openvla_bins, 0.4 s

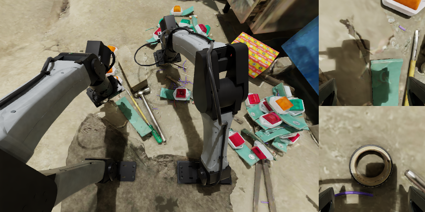R 31 -234 648, -12 -3 99, 96 -24 11, 77. L -207 -43 518, -16 20 97, 79 -57 24, 73. Camera 563, 1 -37 -93

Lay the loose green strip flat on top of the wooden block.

130 138 88 126 130 128 185 153 144 134 126 127 120 193
